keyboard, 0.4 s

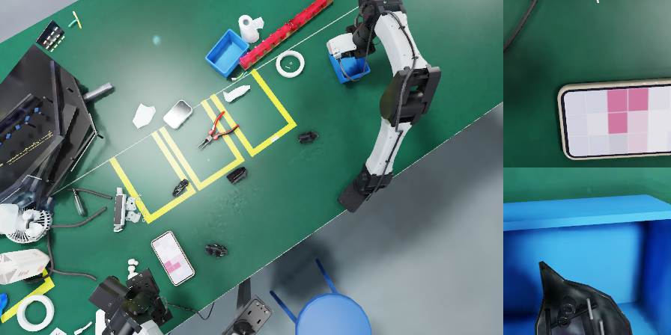R 351 924 538, 1 99 13, -33 -12 94, 27. L -261 872 -233, -8 100 -5, -49 0 87, 97. Camera 1025, 1 99 15, 100 -1 0

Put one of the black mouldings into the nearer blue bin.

R> d6 f48 w12 k5 e1 x27 L> x1
